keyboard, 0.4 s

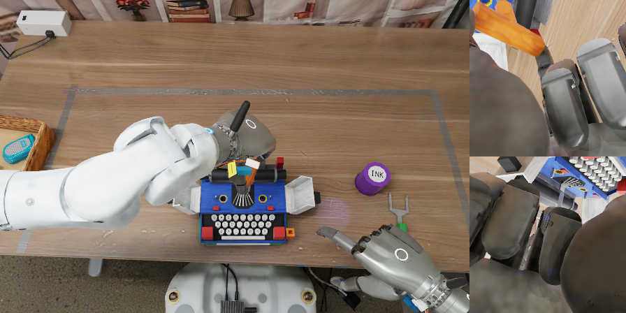R 180 644 107, -40 88 27, 28 40 -87, 77, tips -75 -120 231, -71 -213 232, -30 -138 134, -6 -138 134, 8 -149 123. L 20 589 253, -17 99 -2, 43 9 90, 57, tips -72 132 223, -73 204 224, -35 150 122, -17 156 123, 5 158 114. Camera 778, -1 90 44, 100 1 0

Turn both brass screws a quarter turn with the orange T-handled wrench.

R> z3 L> d15 f1 s2 q16 x14
